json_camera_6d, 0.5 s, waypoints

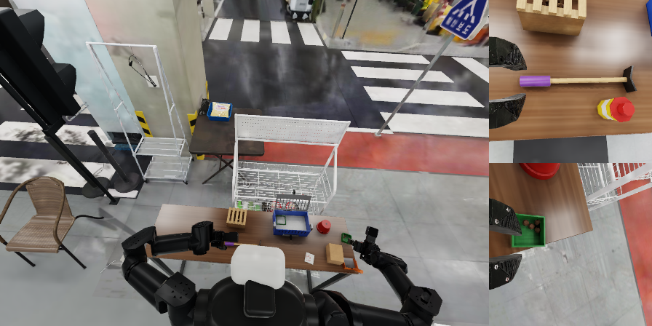R 668 483 1233, 16 13 98, 94 29 -20, 27. L -108 473 1186, 23 47 85, -5 88 -47, 33. Camera 1303, 3 -64 -77
{"right": {"position": [0.668, 0.483, 1.233], "rotation": [0.312, -0.947, 0.078, 0.936, 0.292, -0.195], "gripper": 0.027}, "left": {"position": [-0.108, 0.473, 1.186], "rotation": [0.971, -0.073, -0.227, -0.045, 0.879, -0.475], "gripper": 0.033}}

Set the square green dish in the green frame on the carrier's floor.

{"right": {"position": [0.675, 0.490, 1.266], "rotation": [0.307, -0.948, 0.082, 0.937, 0.286, -0.200], "gripper": 0.026}, "left": {"position": [-0.108, 0.473, 1.186], "rotation": [0.971, -0.072, -0.226, -0.045, 0.878, -0.476], "gripper": 0.034}}
